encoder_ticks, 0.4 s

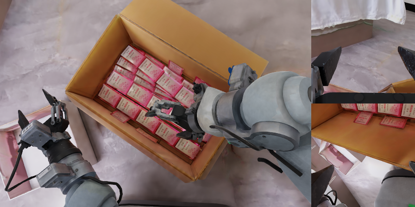R joints -47 60 -6 113 152 -19 82, 302 30 304, -11 61 -79, -47 -73 -50, 101. L joints 94 -71 -10 -117 -18 -4 -67, 358 350 330, 73 64 -25, 66 -75 1, 78. Camera 302 -1 871, 10 8 -99, 1 -100 -8
1512,2735,1985,3330,3778,1831,2984,101,3116,1244,1938,712,1844,2005,1289,78

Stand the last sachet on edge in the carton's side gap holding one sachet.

1511,2736,1983,3330,3778,1831,2984,101,3116,1244,1938,712,1844,2005,1289,79
